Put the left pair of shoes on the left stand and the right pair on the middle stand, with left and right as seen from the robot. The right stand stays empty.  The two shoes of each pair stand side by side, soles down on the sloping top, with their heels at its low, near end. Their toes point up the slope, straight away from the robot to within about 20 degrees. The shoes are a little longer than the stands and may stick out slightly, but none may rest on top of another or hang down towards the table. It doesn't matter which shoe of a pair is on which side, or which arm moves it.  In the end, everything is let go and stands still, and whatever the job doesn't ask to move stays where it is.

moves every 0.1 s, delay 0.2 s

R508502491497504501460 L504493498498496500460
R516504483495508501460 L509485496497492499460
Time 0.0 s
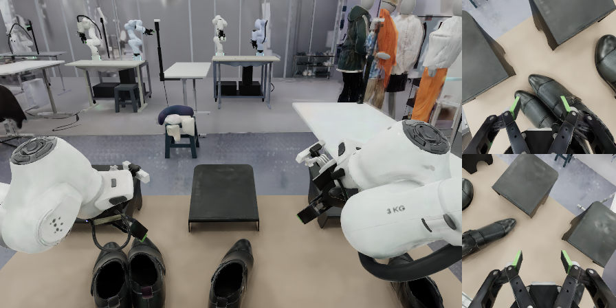C524 R552603395478579557578479559086e605509261 L440620394517587546587509452087e397509268

R521504476493511501460 L512483492496489500460
R520504475492513502465 L510488489495487500464
R520505478490514503474 L509494487494486500474
R519505479490514503484 L509494487495486500482
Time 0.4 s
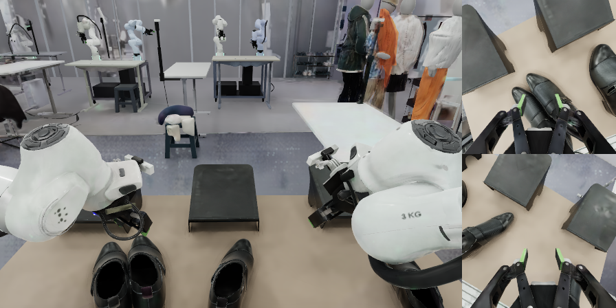C524 R560606387485584552587486548056e606511254 L444615390512589543594505465058e399510264

R518504480491514502492 L508496486495486500492
R517504480491515502500 L508498486495487500500
R517504480491515502500 L508499487495487499500
R517504480490514502500 L508499487495486499500
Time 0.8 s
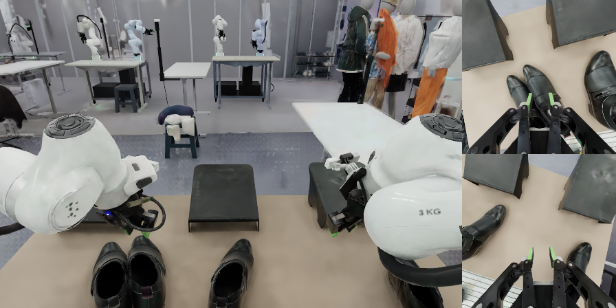C524 R568608379491590542596496529039e605514246 L448614385505593538599501485040e402510260

R517503479490514503500 L508499487495486499500
R518502479490514503500 L508498488495487499500
R518503479491514503500 L508498489495487499500
R519504478491515502500 L508499488494487500500
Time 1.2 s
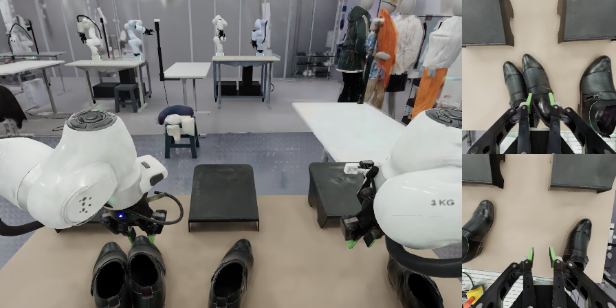C524 R576610371495596529600502508039e604516241 L452614379500595531600499505040e404511259

R520505477491514502500 L510500488494487500500
R521504476491513502500 L512501488494486499500
R520505479492511503500 L512503488495488499500
R516505483494508502500 L511503488496491499500
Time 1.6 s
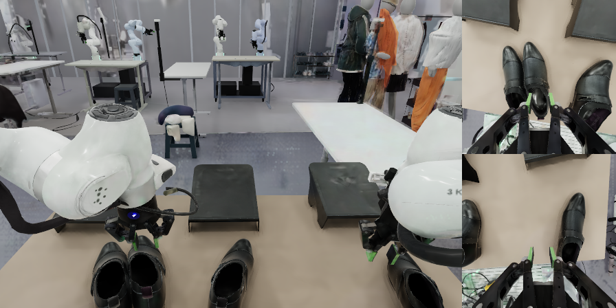C524 R584612362498599516599505485039e602518236 L456614374495597523597499525040e405511259

R513504487496506501500 L510503490497492499500
R507501492498504500500 L505501495498495500500
R506501493 L505501496
R507503493499501500500 L505502496
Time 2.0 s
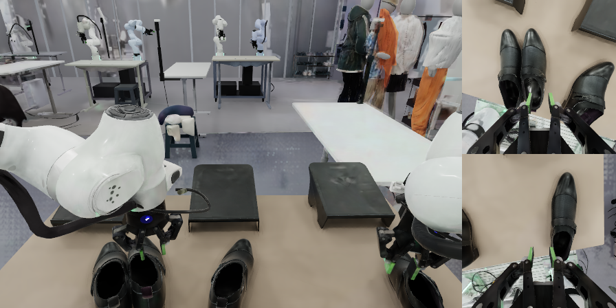C524 R590614357497599510597506476039e601520234 L460615370494598518593499536040e406511260

R508504493 L505504495500498500500
R507502495500501500500 L505503495
R506501495 L504502496
R506501494499501500500 L505502496499499499500
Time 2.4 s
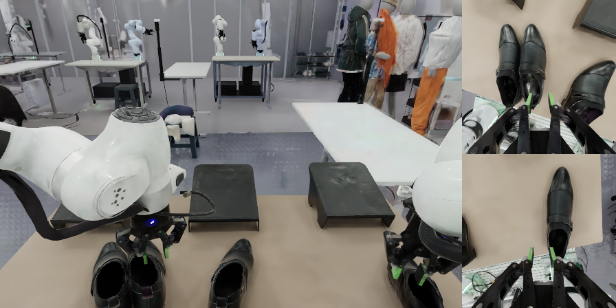C524 R592615355497600509596505474039e601521232 L461616368493598517593500538040e407511260

R506502494 L504502496
R505501496499501500500 L503502497
R503501498 L502501498
hold
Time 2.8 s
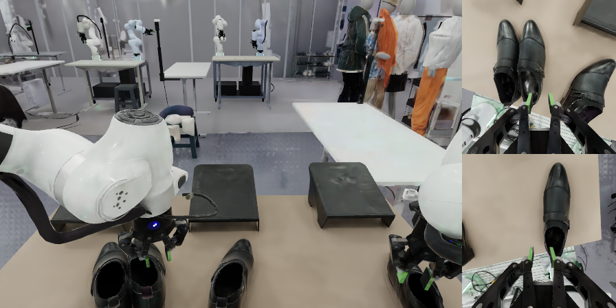C524 R595616353497600508596505473039e600522231 L463617367494598516592499538040e407511260

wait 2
R506503505502499500500 L500512502
R512506510504498499500 L500523504
R510516509503498500500 L499528505
R503524505 L498523506
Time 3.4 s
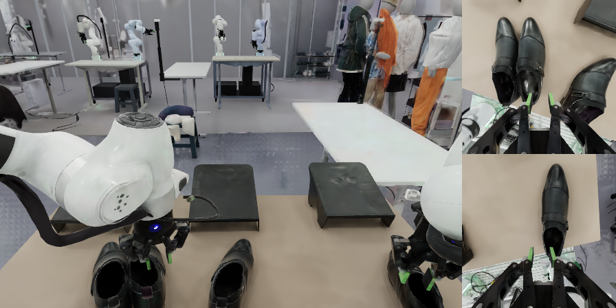C524 R597617354497599511596506474039e600521232 L463621367494599516592499538040e407511262

R499524504 L498517504
R498520504 L499517504
R498516503 L499515504
R498516503 L499513504
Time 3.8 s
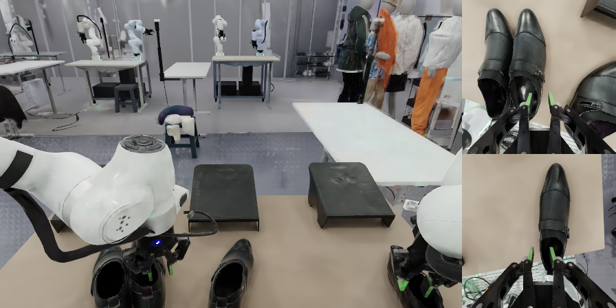C524 R598626356497599511597506475039e600518237 L462630368494599516592499538040e409510269

R499514503 L499509502500500501460
R499513503 L499506501500500501460
R499509503500500500460 L502502502503501493462
R499507502500500500460 L504500503506503485472
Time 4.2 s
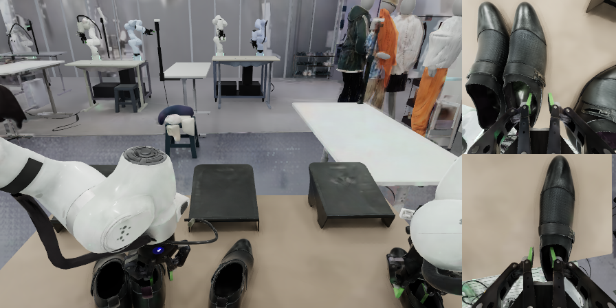C524 R598632356497599511597506475039e601515242 L462634369494599516592500539029e409510272

R499503502500500500463 L501500500508504482480
R499501501501500500473 L501500499507503483489
R499500501501500500482 L503500499505502487492
R499500500500500500491 L503501500503502491492
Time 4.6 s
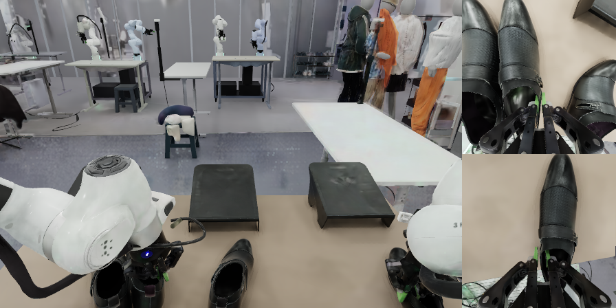C524 R598633357497599511597506475009e601515244 L463633370516595525591476534008e406510269

R497494501500500500494 L505492503502501496492
R495487502500500500494 L506485506
R488481508500500500494 L505478517
R484481511 L504477523
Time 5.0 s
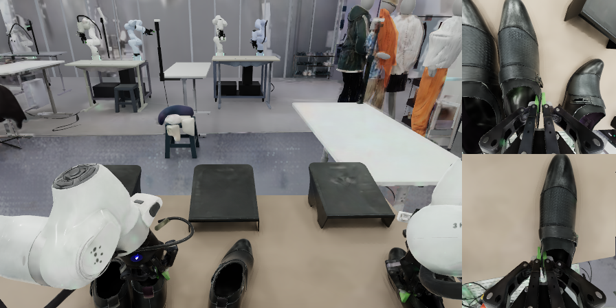C524 R597632357497599511597505475005e601515243 L465631371524593528589467532008e403510268

R488489508 L502487517
R490494507 L502492515501502501492
R489495508501500500495 L500492516502503500492
R485493511 L500489520
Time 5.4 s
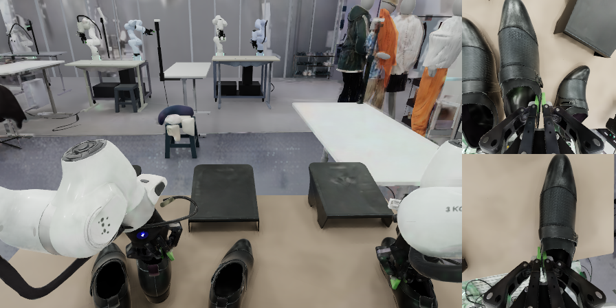C524 R592627360497599511597505475005e601515243 L466625378524593528590468531008e404509269

R490495508 L500494513
R493497506501499500495 L501497505
R493497506 L501497502
R492497507 L500498501
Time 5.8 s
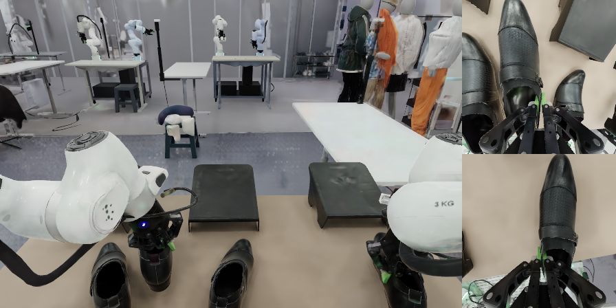C524 R588625362498599512597505476005e601514245 L466623383525592529590467529008e404509272

R493497506 L500498501
R493497506 L500498501
R493497506501499501495 L500498501
R493497506
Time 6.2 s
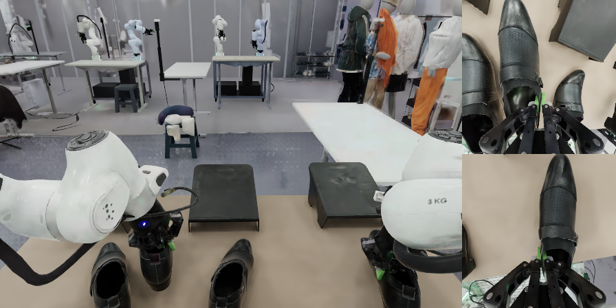C524 R585624364498599512597505476005e600513247 L466623383525592529590467529008e404509272

R496498504e495499502
R498499503e495500501
hold
R501499502
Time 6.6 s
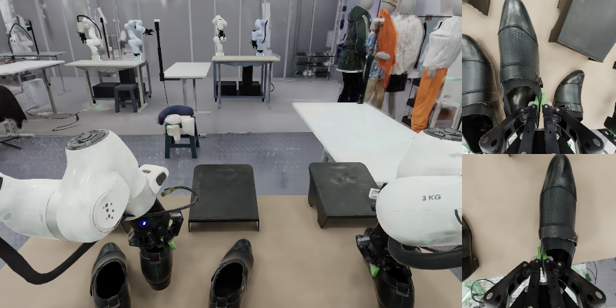C524 R583624365497599513597506477005e600513248 L466622383525592529590467529008e404509272

R500499501
R500499501
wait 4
R489496507 L495496507501501501492
R478493513501499499495 L491493515
R470492518 L487490520501503500492
R471493517501499499495 L488491520501504500492
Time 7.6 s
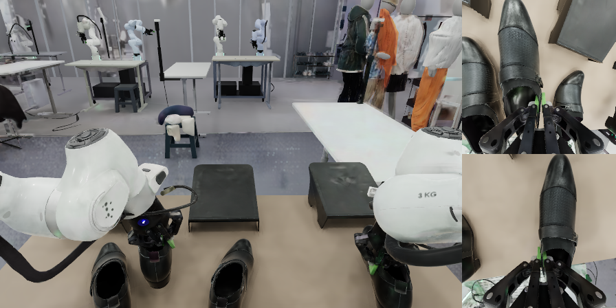C524 R579622368497599514597506478005e599512250 L464620386524592530590467528008e404509272

R473493518502498500495 L488492519502503500492
R472493518 L488492518502503500492
R472494518502499499495 L485493518502503500492
R472494519502498499495 L484493519502504500492
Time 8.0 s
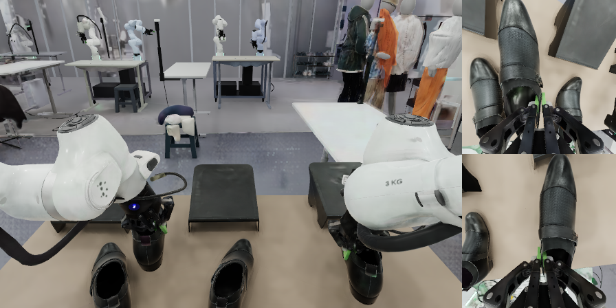C524 R567619375496599516598507480005e597510258 L458616394525592531592467523008e403509274

R472494518502498499495 L485494518502504500492
R473495518502498499495 L485494517502504500492
R473495519502498499495 L483495516502504500492
R473495520502498499495 L482496515502504500492
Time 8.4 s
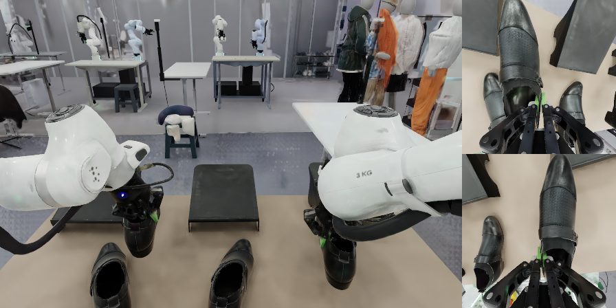C524 R553616383496598519599507485005e595509267 L450613402526591533593468516008e402509276

R473495520502498499495 L481497515502504500492
R472495520503498499495 L481497515502503499492
R473496519503497499495 L481497514502503499492
R473496520503497499495 L480498514503504500492
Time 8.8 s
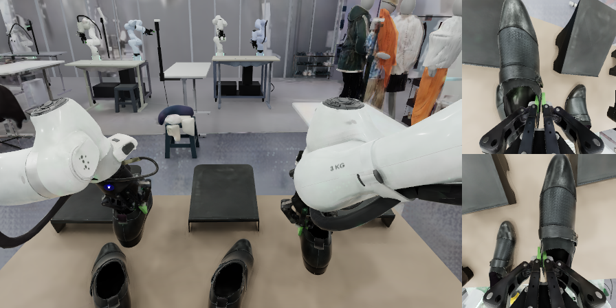C524 R543614390496598522599507488005e594509276 L442611407527590535594467511008e401509278

R473496520502498499495 L480498514503504500492
R473496521502498499495 L480499514502503500492
R473496520503498499495 L480499513502503500492
R473496520503498499495 L480499513502503500492
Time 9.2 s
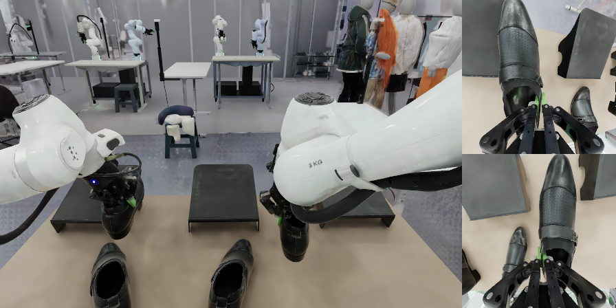C524 R531613398496597525600506493005e592510286 L433610412528589537595468505008e399509280

R472496519503497499495 L479499513502503500492
R472496520502497499495 L479500513502504500492
R473496520502498498495 L480499513502503499492
R472496520502498498495 L479499513502503499492
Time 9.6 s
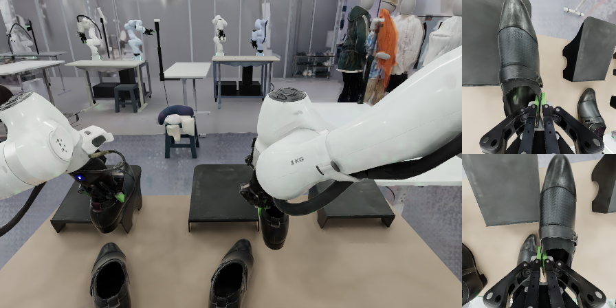C524 R520611406495596529600506497005e591512297 L424609416529588538595469500008e398510283

R471496519503498499495 L479499513502503500492
R473496520503497499495 L479499514502503500492
R473496520502497499495 L480499514
R472496520502498499495 L479499514501502500492
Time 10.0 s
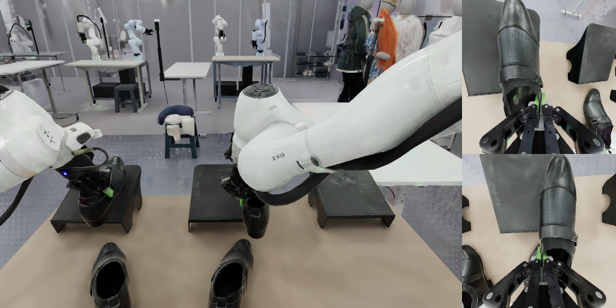C524 R508610414495595532600505502005e588516308 L414608421531587539595469495008e397510286

R472496520 L480499514502503500492
R473496520502499499495 L480499514502503500492
R472496521502498499495 L479500514
R472497521503498499495 L479499514
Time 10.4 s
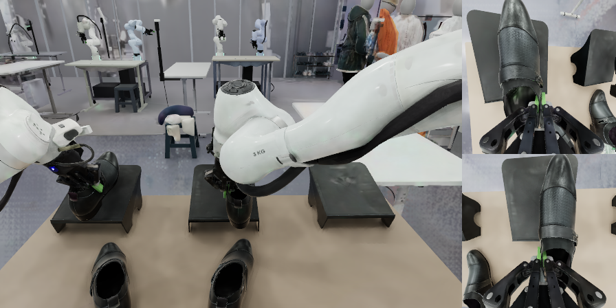C524 R495608423494594534600505505005e583524318 L404607427531586540595469491008e397511291

R472498520 L479500514
R472497520 L480501514
R473498520 L481504514
R476499517 L484505512
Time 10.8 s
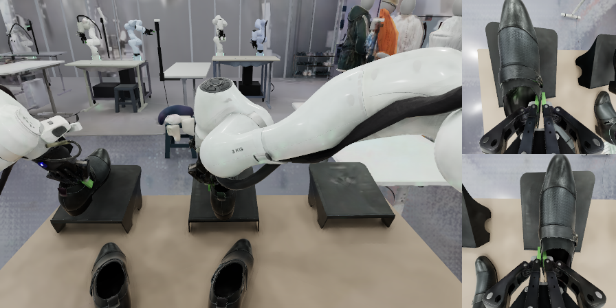C524 R485608430494593536600504507005e577531325 L396607431531586540595469491008e396512295

R482500512 L489505509
R487501510 L494505506
R490503508 L497506505
R490505507 L498508504
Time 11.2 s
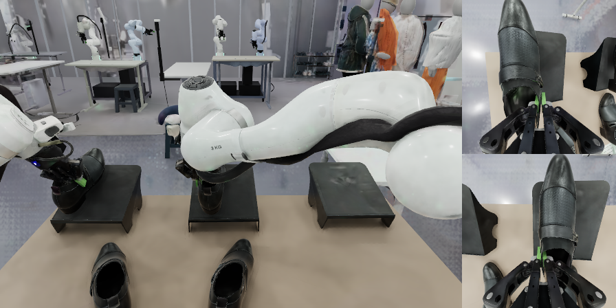C524 R477608436494593536600504506005e570540331 L391609434532586540595469491008e395513299

R491504505 L497507504
R494502504 L498505503
R497503502 L499504503
R498505501 L500505502
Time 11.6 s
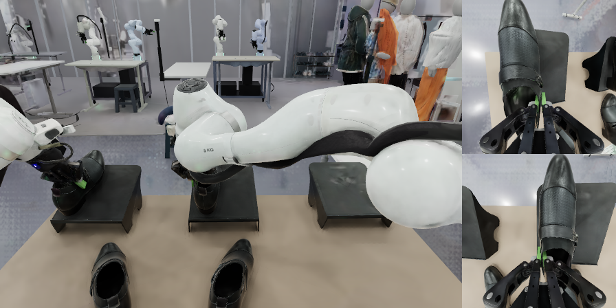C524 R474611438494593536600504506005e567545333 L390611435532586540595469491008e395514301

R498506500 L500506502
R497506500 L500506502
R498503500 L500504502
R498501499 L500502502
